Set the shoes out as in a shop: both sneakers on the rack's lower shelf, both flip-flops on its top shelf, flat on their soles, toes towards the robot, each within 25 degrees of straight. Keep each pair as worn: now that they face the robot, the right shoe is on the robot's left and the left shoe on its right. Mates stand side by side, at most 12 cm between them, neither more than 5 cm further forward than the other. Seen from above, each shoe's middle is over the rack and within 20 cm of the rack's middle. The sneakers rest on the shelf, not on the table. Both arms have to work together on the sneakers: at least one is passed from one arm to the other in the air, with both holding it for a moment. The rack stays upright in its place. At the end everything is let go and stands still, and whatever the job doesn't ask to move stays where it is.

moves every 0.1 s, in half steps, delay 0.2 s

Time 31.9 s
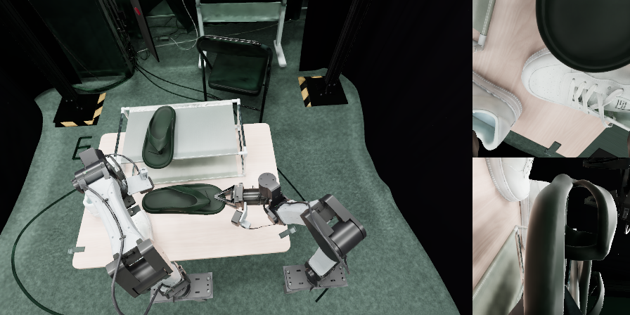C560 R480711333401514506485401496014 L408702323489598514559518421097

R501504492476590472490 L336532530535386481500
R522500480481594472490 L348530521533402486500
R542498477484596473490 L364528512528416489500
R563486472491594478490 L404520507520442492500
R575464470500594483490 L429512508514462497500
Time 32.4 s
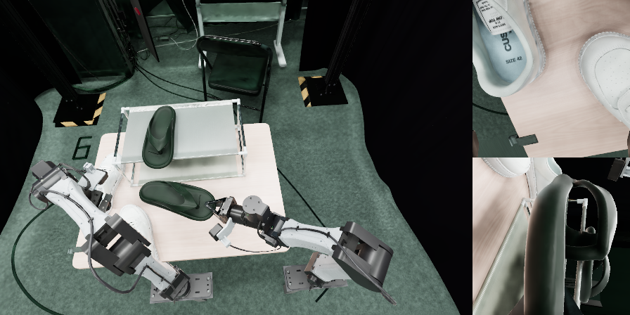C560 R474706323412527539475404511014 L380710325489597520597515480097

R578426473509586499490 L459506508509480499500
R576394479517582512490 L475502510506488500500
R569386504520578522490 L480502508506492500500
R559386524518576526490 L480504508504494501500
R541408556517576523490 L481504506504494501500
